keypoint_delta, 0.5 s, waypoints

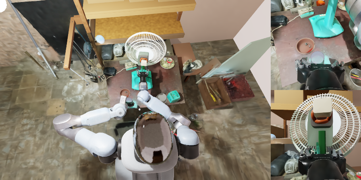R 45 984 716, -1 -10 99, 100 0 1, 64. L -81 1149 437, 15 82 55, 96 0 -26, 83. Camera 1243, -2 90 43, 100 2 0

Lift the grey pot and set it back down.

R516515388488509497488504505 L500500500504500499495500501
